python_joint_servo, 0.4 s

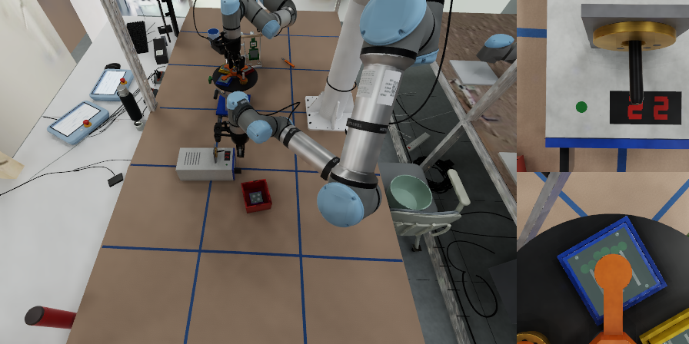R joints 41 -33 90 -112 117 16, 518 -41 237, 0 -1 -100, 68 -73 0, 58. L joints -49 -100 -109 -96 -123 -54, 461 409 125, 0 0 -100, 4 -100 0, 0. Camera 377 1107 1048, 1 -55 -83, -100 -3 1
right.servo_j([0.718, -0.580, 1.579, -1.948, 2.039, 0.271])
right.gripper.move(0.058)
left.servo_j([-0.862, -1.748, -1.896, -1.683, -2.141, -0.945])
left.gripper.move(0.000)

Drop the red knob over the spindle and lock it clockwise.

right.servo_j([0.741, -0.549, 1.611, -2.014, 2.054, 0.251])
right.gripper.move(0.054)
